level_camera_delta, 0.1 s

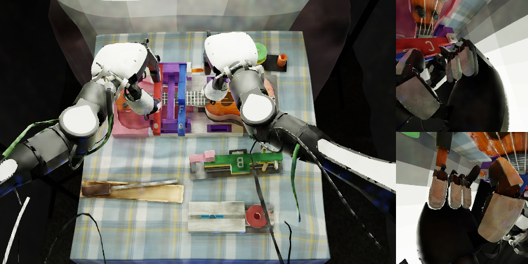R -2 800 411, -70 71 6, -2 7 -100, 20, tips 41 98 69, 45 57 80, 26 79 3, 39 82 -12, 57 74 -22. L -108 776 374, 66 75 -1, 1 0 100, 35, tips 23 -103 81, 24 -46 86, 19 -76 14, 35 -76 4, 52 -75 -7. Camera 869, -3 94 34, 100 3 0

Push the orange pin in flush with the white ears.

R486499499500499501505t500499500i500501500 L500500500500500500465t500500500i500500500
